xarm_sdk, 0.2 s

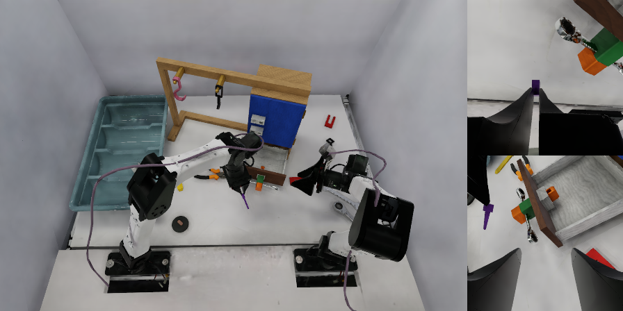R 256 -236 106, 46 86 -24, 76 -52 -39, 59. L 221 -35 89, 5 -10 -99, 32 -94 11, 8. Camera -167 10 942, 53 -2 -85, -2 -100 1
right.set_servo_cartesian([256.1, -235.9, 106.1, -121.1, -62.7, 0.0])
right.set_gripper_position(541)
left.set_servo_cartesian([220.9, -34.9, 89.1, 173.4, -0.8, 18.6])
left.set_gripper_position(76)

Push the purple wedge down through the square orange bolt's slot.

right.set_servo_cartesian([256.0, -235.9, 106.0, -121.1, -62.7, 0.0])
right.set_gripper_position(548)
left.set_servo_cartesian([247.6, -51.9, 126.8, 168.9, -17.2, 14.8])
left.set_gripper_position(0)
